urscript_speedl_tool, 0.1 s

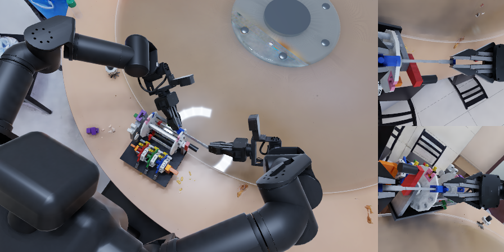R 90 834 183, -92 36 15, 37 70 62, 12. L -48 832 269, 34 50 -79, -37 -71 -60, 18. Camera 1010, 0 95 30, 100 0 0

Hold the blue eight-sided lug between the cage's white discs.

speedl(in_tool([0.068, 0.000, 0.121, 0.00, 0.00, 0.00]), a=5) # right
rq_move(255) # right
speedl(in_tool([0.000, 0.000, 0.000, 0.00, 0.00, 0.00]), a=5) # left
rq_move(255) # left
